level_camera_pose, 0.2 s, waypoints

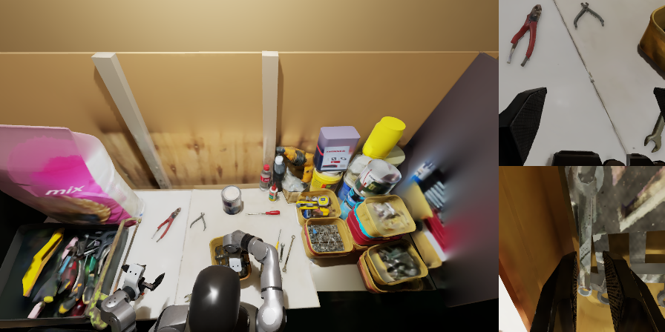R -19 1008 320, 22 98 -1, -97 22 -7, 18. L -345 864 221, 30 59 75, 94 -4 -34, 82. Camera 1051, 2 75 66, 100 -2 0
R495752330522598499403522493018 L414716305530559575594496466082

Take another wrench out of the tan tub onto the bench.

R497755331523597500403523493019 L414716305529559575594496466082
